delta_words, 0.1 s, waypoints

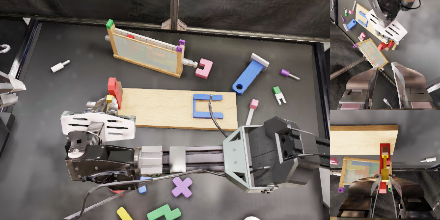R -134 600 305, 5 59 81, -100 0 6, 13. L -249 412 228, 51 79 34, -75 60 -28, 21. Camera 699, -1 90 43, 100 1 0

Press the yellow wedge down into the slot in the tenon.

R right 1 down 16 away 2 cw 1 tipright 1 close 13 L right 0 tipnear 1 open 1
